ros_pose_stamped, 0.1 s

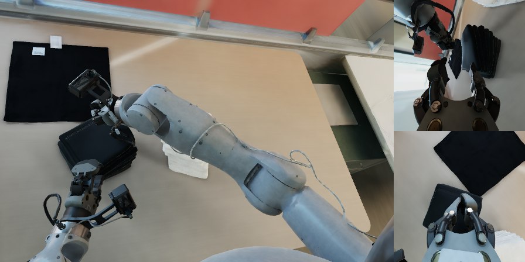R 548 172 149, 40 47 -79, 76 -64 0, 0. L 365 179 182, 91 -32 -27, -38 -37 -85, 49. Camera 145 205 870, 39 -38 -84, -18 -92 34
right_pose: {position: {x: 0.5478, y: 0.1718, z: 0.1485}, orientation: {x: -0.857, y: -0.399, z: -0.298, w: 0.137}}
right_gripper: {position: 0.0000}
left_pose: {position: {x: 0.3649, y: 0.1786, z: 0.1822}, orientation: {x: -0.605, y: 0.519, z: -0.563, w: 0.218}}
left_gripper: {position: 0.0491}

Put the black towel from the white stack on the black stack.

right_pose: {position: {x: 0.5537, y: 0.1539, z: 0.1684}, orientation: {x: -0.855, y: -0.397, z: -0.304, w: 0.138}}
left_pose: {position: {x: 0.3619, y: 0.1838, z: 0.1781}, orientation: {x: -0.609, y: 0.522, z: -0.556, w: 0.219}}
left_gripper: {position: 0.0497}
